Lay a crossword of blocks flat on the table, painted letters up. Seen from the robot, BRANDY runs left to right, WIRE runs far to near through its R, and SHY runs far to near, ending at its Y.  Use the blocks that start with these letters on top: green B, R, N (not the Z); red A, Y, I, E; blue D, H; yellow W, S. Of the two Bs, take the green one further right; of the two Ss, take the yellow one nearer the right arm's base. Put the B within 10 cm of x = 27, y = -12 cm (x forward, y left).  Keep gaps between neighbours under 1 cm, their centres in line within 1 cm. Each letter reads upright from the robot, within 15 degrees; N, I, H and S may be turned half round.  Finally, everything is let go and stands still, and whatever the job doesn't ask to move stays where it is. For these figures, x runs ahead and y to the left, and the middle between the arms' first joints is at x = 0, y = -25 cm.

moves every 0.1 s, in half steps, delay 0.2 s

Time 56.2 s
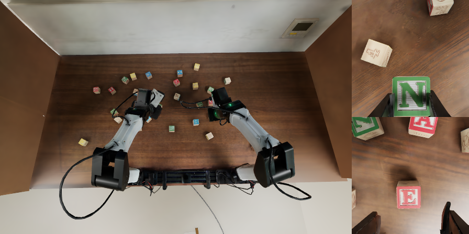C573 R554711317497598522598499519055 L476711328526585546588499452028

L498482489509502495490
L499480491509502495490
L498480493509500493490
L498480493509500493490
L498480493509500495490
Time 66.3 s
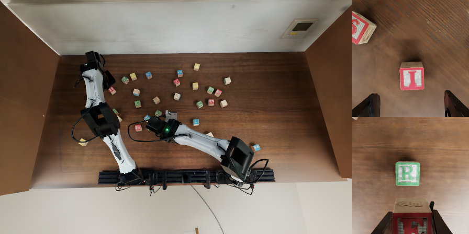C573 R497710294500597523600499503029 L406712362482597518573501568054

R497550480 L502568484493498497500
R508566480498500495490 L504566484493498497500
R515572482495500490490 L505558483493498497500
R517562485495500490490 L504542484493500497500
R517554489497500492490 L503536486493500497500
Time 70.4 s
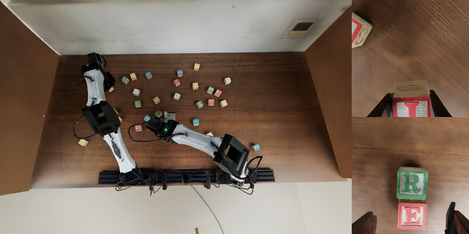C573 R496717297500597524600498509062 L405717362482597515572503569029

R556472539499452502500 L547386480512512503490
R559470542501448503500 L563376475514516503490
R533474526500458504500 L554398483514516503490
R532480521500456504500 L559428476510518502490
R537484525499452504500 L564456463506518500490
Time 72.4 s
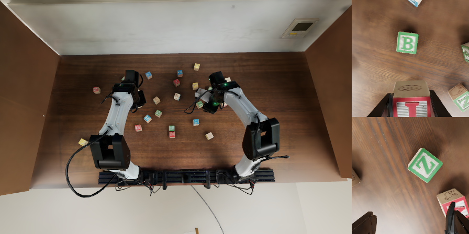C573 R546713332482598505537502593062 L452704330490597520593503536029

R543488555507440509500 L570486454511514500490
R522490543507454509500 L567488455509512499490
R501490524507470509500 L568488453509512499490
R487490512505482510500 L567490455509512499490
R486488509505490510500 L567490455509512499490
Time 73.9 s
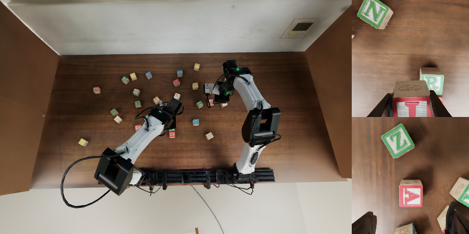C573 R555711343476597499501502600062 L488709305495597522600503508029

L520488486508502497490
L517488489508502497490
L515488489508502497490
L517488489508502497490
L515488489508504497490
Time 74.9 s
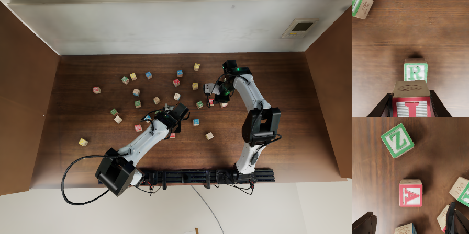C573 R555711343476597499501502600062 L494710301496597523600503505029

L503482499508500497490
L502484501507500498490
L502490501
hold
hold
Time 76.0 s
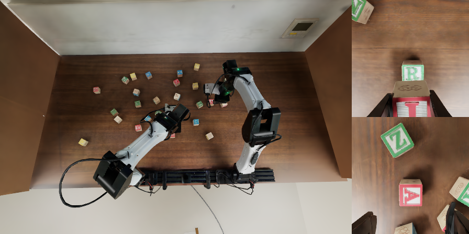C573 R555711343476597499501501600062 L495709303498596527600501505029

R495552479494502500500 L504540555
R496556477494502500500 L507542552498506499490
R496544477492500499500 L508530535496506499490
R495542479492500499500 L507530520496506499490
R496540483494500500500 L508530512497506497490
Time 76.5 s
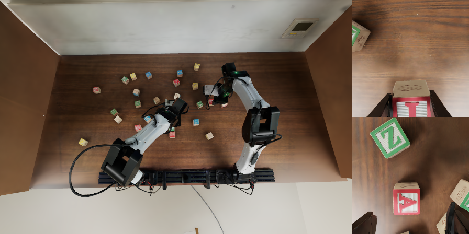C573 R555717343476597501502499600062 L494717312496596527600502506029

R496538483494500500500 L507534505494504498490
R495536481492500499500 L499544491491504501490
R496534483494500500500 L499546487489504502490
R496532483 L499542487489504502490
R495530481494500500500 L501538487491504501490
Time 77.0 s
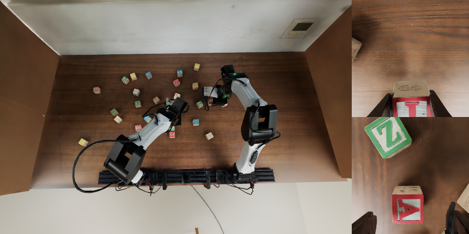C573 R555721344476597501502500600062 L495720314498595530600501505029

R494530483494500500500 L500538485491504501490
R495528485494500500500 L498536482491502501490
R495530485494500500500 L498536482491502501490
R493524484494500500500 L500530485491502501490
R493520484 L501524487491502501490
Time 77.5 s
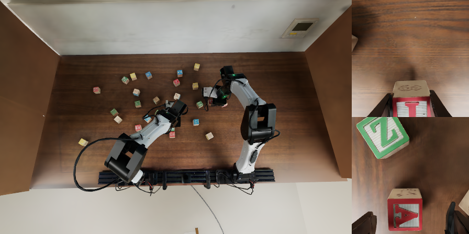C573 R555723344476597501502500600062 L494724313498595530600501505029

R494518483 L504520491491502501490
R494516483 L504520491491502501490
R494516483 L504520491491502501490
R497514486 L503516493494502500490
R497508492 L504508495
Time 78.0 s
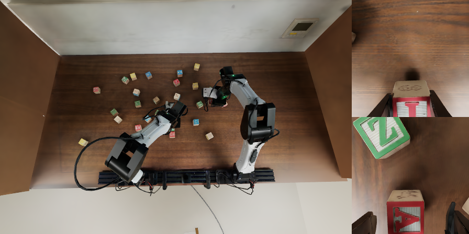C573 R555725343476597499502501600062 L494726312497596528600502505029

R498504495 L503504497
R497502497
hold
hold
hold
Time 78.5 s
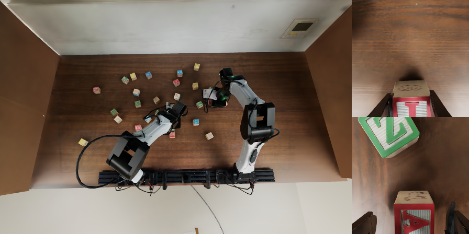C573 R555726342476597498503503600062 L494727311497596526600502504029

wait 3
R500500500500500500460 L500500500500500500526
R500500500500500500460 L500500500500500500526
R500500500500500500460 L500500500500500500522
R500500500500500500472
R500500500500500500472
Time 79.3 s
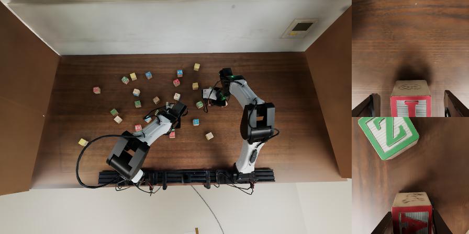C573 R555726342476597498502502600029 L494727311497596526600502504054

R500500500500500500472
hold
R497484512504500501490 L506484511503500497500
R495468524508500501490 L514468525509500495500
R494440526508500501490 L514440525509500495500
R494414526510500502490 L512412524508500497500
R486412518510500502490 L499416519509494495500
R479416511512500503490 L489424517512488492500
R461416495514498501490 L463440507509482493500
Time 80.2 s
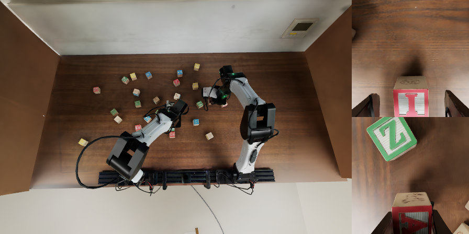C573 R554722342477597496502504600029 L495723312496597525600503504055

R449414487516498502490 L444448502507476494500
R442414473514500501490 L426454497507474494500
R443428458510502502490 L415466486504474495500
R447450449 L414476479503476497500
R447464449504502500490 L416482480503476499500
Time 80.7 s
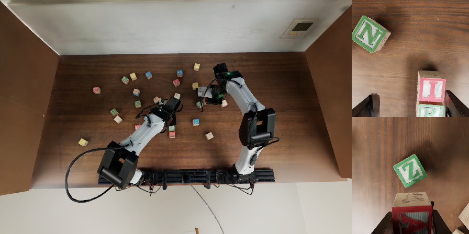C573 R543711337476597499499501600029 L485714311496596527599500516055

R447470449 L416484478501478498500
R445470455506504500490 L416486478501478498500
R445470455506504502490 L417486476501480498500
R446470457507504503490 L419488477502482501500
R444474457507504503490 L419488477502484501500
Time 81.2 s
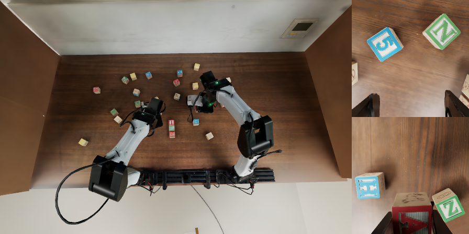C573 R532711326478597495497504600029 L469713308492596526595499532055

R445476455506506502490 L418490474500484500500
R445478455506506502490 L418490474500484500500
R445478455507506503490 L420490475500486500500
R445480455507506503490 L422490474500486500500
R445480455507506503490 L422490474500486500500
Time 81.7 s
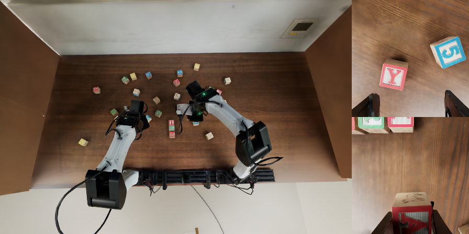C573 R518712314478597495495505600029 L451713304487596524588500548055

R444484457506506502490 L422490474500486500500
R444484457506506502490 L423492472500486500500
R465482475506506502490 L425492473500486500500
R485480494505506504490 L425492473500488500500
R499478508507506505490 L426492475502488501500
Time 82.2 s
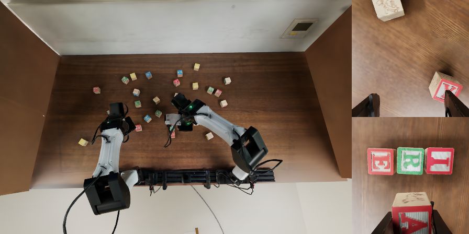C573 R507713303479598494494504600029 L435713300484597521580500559055

R502478511507506505490 L425490477502488501500
R503478510507504503490 L424490479502486501500
R503478510507504503490 L420490484502486501500
R503478510507502505490 L418486489504486501500
R501482509505502504490 L413480496506486502500
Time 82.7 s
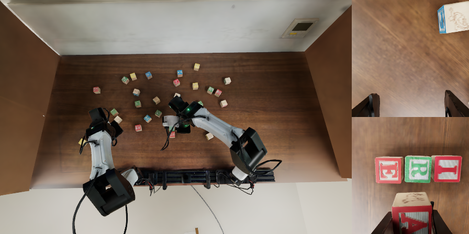C573 R506713302479598495496504600029 L419714292483597516570501571055

R502492505 L413478498507486505500
R503498503 L411480497507486505500
L410480493507486505500
L409480492505486504500
L409478492504486506500
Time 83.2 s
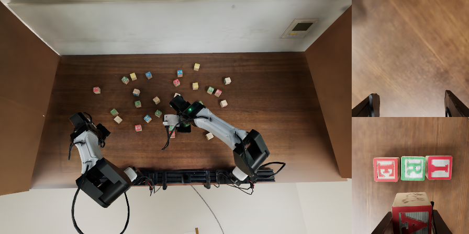C573 R506710303478597498496502600029 L405715289482597513561501579055

L409478492504484506500
L434478498506490507500
L439480497504490506500
L441480496504490506500
L436480494505488504500
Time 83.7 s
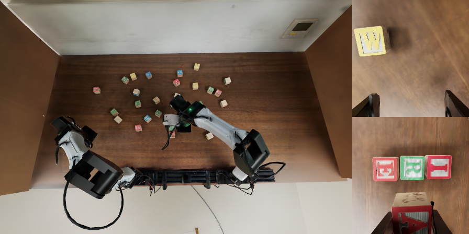C573 R506710303478597498497502600029 L390714286480597511551501586055

L452482496505492504500
L458480498504494506500
L461480500504496506500
L460480499504494506500
L460482497503494503500
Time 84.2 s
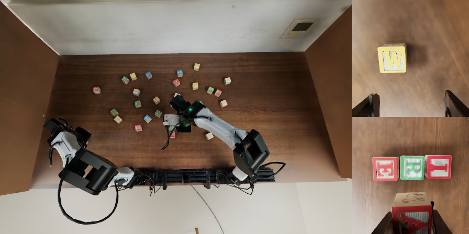C573 R506710303478597498497502600029 L383715285479597509546501589055

L464482499503496503500
L464482499502496505500
L467482496503496503500
L469482497503496503500
L474482496503496503500
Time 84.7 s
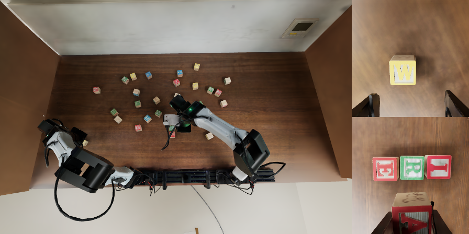C573 R506710303478597498497502600029 L379714285479597509543501590055

L481482499
L485482500
L485482500
L485482500
L485482500
L489486500
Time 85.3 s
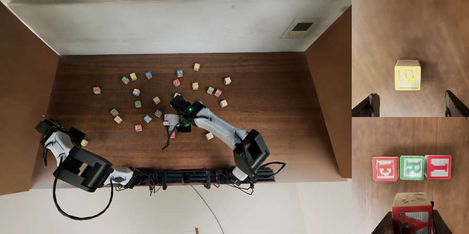C573 R506710303478597498497502600029 L376714284478597509542501591055

L496492500
hold
hold
hold
hold
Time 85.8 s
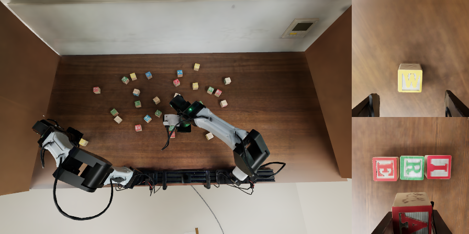C573 R506710303478597498497502600029 L375712284477597510541501591055

hold
R506510502 L501514498499504502500
R513520505 L501528496499506502500
R516534504 L504548495500508500500
R514540501 L515570489498508495500
R510546497 L519572490497508492500
R503548497 L521562491497506492500
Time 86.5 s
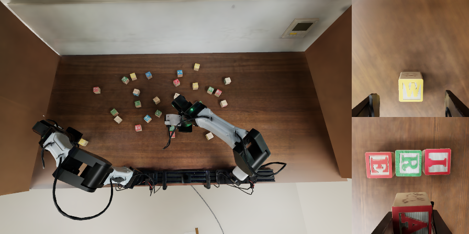C573 R508714304477597499498501600029 L373714285474596512544501590055

R501540496 L517542494498504495500
R498540493 L516536493
R497542492495498496490 L513536494
R497546490493496495490 L513538494
R498544489493496495490 L516534493496500494500
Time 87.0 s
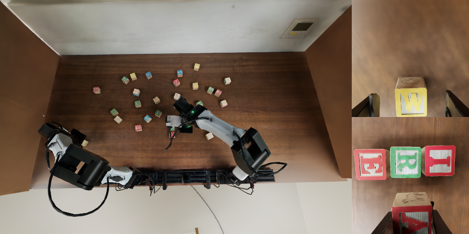C573 R508718305475597501498498600029 L373722285475596513546500589055

R496542488493496495490 L513530494
R492540488493496495490 L512530496
R492538488493498495490 L510528495
R489536489493498495490 L512524496
R485532488493498495490 L513520494
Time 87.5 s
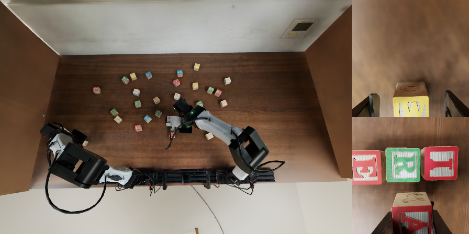C573 R508721305475597501498499600029 L373724285476596512546500589055

R488530487493498495490 L513520494
R487526489495498496490 L513520494
R490522492 L513520494
R490522492495498496490 L513516494
R490522492495498496490 L510510497
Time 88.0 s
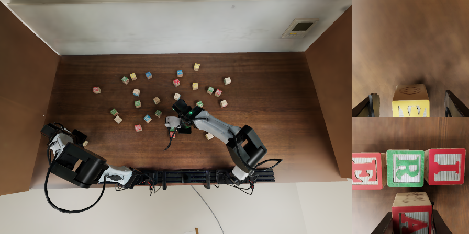C573 R507723305476597500498499600029 L373725285476596512546500589055

R490522492495498496490 L504504500
R491516494
R493504502
R493498506
R493496506
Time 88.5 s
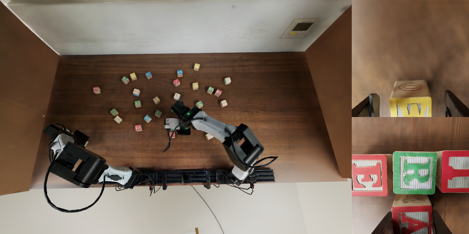C573 R507726303478598497497502600029 L375727284478597511546500589055

R496496505
R497496503
R497498501
hold
hold
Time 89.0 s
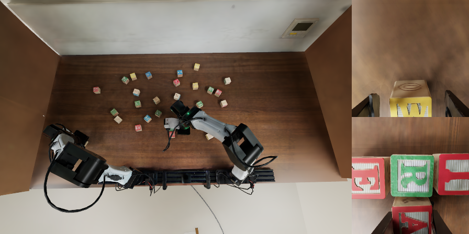C573 R506726303478597498497502600029 L375727284478597511546500589055

hold
R500500500500500500527 L498500499500500500460
R500500500500500500527 L500500500500500500460
R500500500500500500522 L500500500500500500466
L500500500500500500471
L500500500500500500471
L500500500500500500471
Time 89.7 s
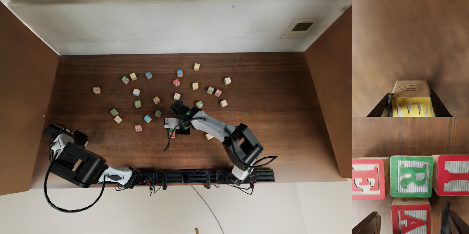C573 R506725304478597498497502600054 L374727284478597511546501589030

R500484506502500501500 L489484506502500505490
R497468512503500503500 L475468514505500509490
R498442510 L475440514505500509490
R502422505 L477412515505500509490
R506428517503516503500 L489404517505506509490
R507436531506530507500 L501402520508512514490
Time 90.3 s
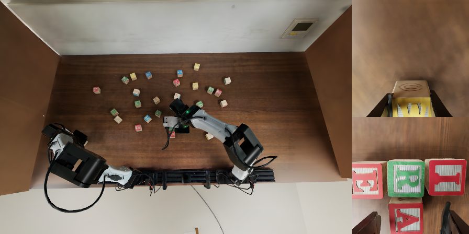C573 R505722304478598497497502600054 L374725284479597510546501589030

R520452549505544504500 L523410524508518514490
R535462565504552501500 L547420529506522511490
R544464580504556501500 L561428530505524509490
R545470582502556501500 L572440524504524506490
R546482580499554497500 L581460519503524503490
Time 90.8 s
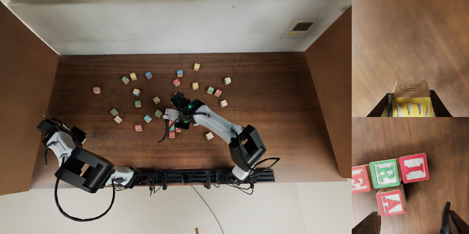C573 R507713313476597504519501598054 L381711287477596513553501585030

R545496578497554497500 L581476517503524503490
R547508577495554496500 L584484516501524503490
R550508575495556496500 L584486516501522503490
R549504577497556497500 L582484515501520503490
R549502577497556497500 L581484512501518503490
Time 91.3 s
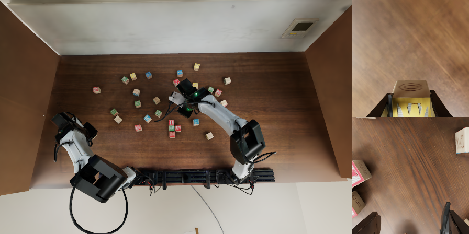C573 R513710328478597512550501586054 L397708291479596517566501575030

R549504577497556497500 L579486512501518503490
R549506577498556495500 L577488511501516503490
R550506575498556495500 L577488511501516503490
R552504576498556495500 L578490509501514503490
R554504577497556497500 L576490508501514503490
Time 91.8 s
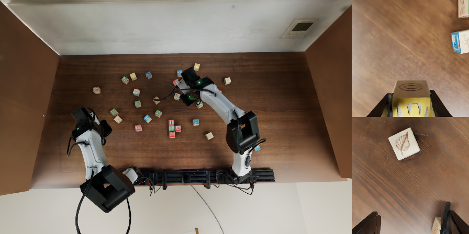C573 R518710342482597517574502568054 L413707295482596520577501564030

R554504577499558497500 L576490508499512502490
R554506577499558497500 L574490508499512502490
R554506577498558495500 L574492510501512503490
R554506577498558495500 L572492507501512503490
R555506579500558496500 L572492507501512503490
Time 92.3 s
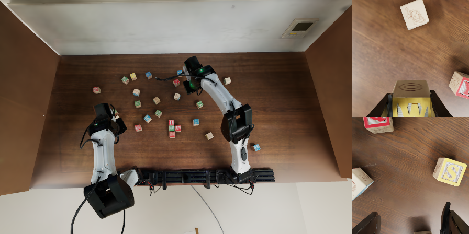C573 R524710357489597521592502540054 L430707298486597522585501552030

R543506554501542496500 L572492507501512503490
R533506530501526496500 L572492507502512501490
R527504508500514496500 L572494509502512501490
R519502505500508496500 L572494509501510503490
R521506502500506496500 L570494513501510503490
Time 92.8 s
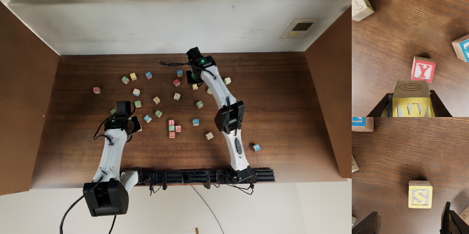C573 R529710368495597522599501515054 L448708301490597524592501539030

R520506504500504496500 L571492517501510503490
R519508501498504495500 L570488523504512501490
R518508498 L573482528506512500490
R511508498 L574480531508512501490
R505506498 L577480534508512501490
